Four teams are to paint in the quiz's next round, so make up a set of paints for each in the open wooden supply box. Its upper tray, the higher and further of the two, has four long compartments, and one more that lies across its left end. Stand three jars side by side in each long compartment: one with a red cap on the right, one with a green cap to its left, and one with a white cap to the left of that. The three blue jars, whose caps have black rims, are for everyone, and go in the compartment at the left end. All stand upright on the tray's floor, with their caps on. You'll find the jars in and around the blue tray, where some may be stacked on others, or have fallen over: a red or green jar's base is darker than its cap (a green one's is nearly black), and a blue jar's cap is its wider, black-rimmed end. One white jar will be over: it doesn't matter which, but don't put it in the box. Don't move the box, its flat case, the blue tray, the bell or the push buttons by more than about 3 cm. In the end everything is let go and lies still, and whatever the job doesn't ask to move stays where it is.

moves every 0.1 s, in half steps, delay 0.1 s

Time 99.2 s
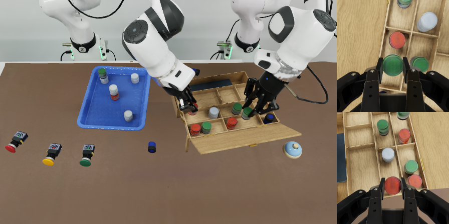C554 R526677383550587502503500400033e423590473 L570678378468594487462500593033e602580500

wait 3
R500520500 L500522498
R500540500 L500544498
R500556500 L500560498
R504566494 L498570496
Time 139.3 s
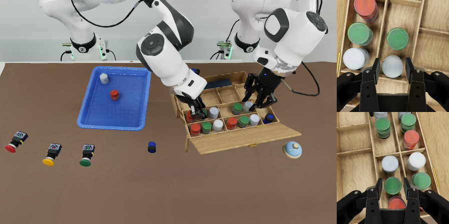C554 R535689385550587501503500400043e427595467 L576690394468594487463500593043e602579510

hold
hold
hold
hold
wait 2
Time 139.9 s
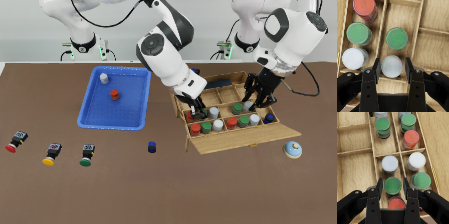C554 R535689385550587501503500400041e427595467 L576690394468594487463500593041e602579510

L502498496
R500486500 L502486496
R500472500 L502472496
R484446508 L500446502
R468424517 L498422508500502498500
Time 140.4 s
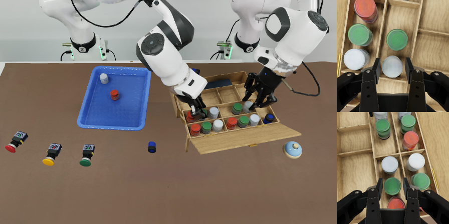C554 R536688385550587502504500400041e427595468 L576688394467594488464499593041e602579511

R419428539500498504511 L481406542498512498512
R377438560500498506511 L469402571498522496512
R341468579500496510511 L452430605498532494511
R320494593498496512500 L440462627496540494500
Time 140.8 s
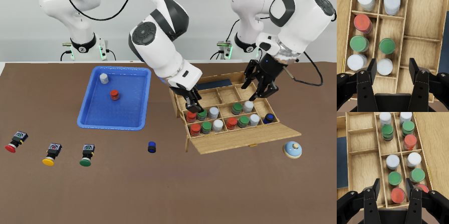C554 R529679387550586503506500400052e423590473 L572675399465593491469498595053e602579518

R314516599498496514500 L434504639494546494500
R316528601496496514500 L433536645494548494500
R318534599496496514500 L435558643494550496500
R318538595496496514500 L435566641494552498500
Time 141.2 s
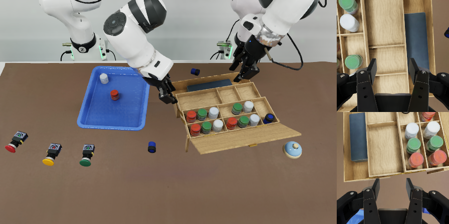C554 R506681397546589506510501401052e415582487 L561673417466594499490498599053e603580531

R320538593496496514500 L436574635496552500500
R322540591496496514500 L436578629494552502500
R326540589496496512500 L438584623494548502500
R328542589496496510500 L438590617492546502500
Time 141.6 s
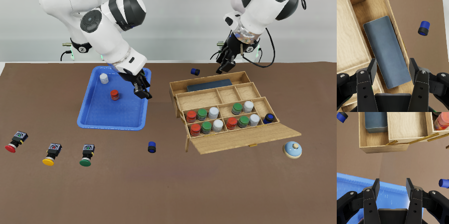C554 R486688407540591507515501401052e410579499 L552682434467594508513496599053e606582538

R340540585496498508500 L444592605492542504500
R351538579496500508500 L448590595492538504500
R375532570496500506500 L461580575492530504500
R395526560494500504500 L467570559492522502500
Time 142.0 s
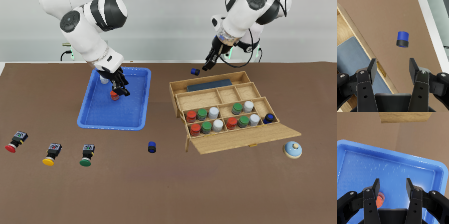C554 R462696418535593508518502402052e405577511 L543695452469594515536497593053e609582539

R421516545494502502500 L475556540492516502500
R441508533494502502500 L482544526494512502500
R462500521494504502500 L486530512496508502500
R474494514494504502500 L490522504496506502500
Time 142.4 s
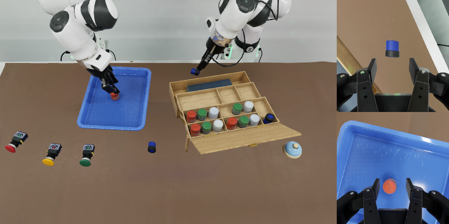C554 R452700423534594509520502402052e403577516 L540702459471594516543498590053e610582539

R478492510494504502500 L490516500
R480492508494504500500 L490514500
R480492508494504500500 L490514500
R480492508494504500500 L490514500
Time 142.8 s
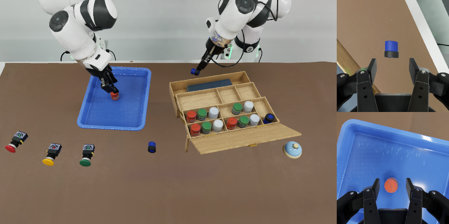C554 R451701424534594509519502402052e403577517 L540703459471594516544498590053e610582538

R482492508494504500500 L492514502
R488492508 L496512502
R494494506 L498506502
hold
